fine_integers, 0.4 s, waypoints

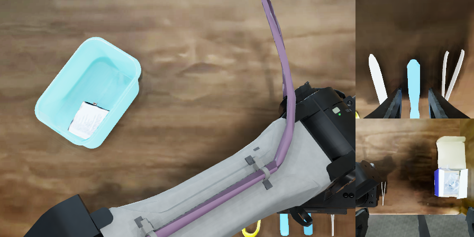R 275 -260 309, 46 -2 -89, -1 -100 2, 90. L 264 -108 15, -6 -9 -99, -1 -100 10, 25. Camera 148 -2 700, 30 8 -95, 2 -100 -8
27484,-26006,30921,30316,-16,7477,8960,26429,-10819,1473,30455,-241,-886,2496

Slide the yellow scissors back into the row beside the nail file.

27489,-26009,30936,30312,-19,7486,8960,26330,-10174,8041,30453,-338,-806,2466
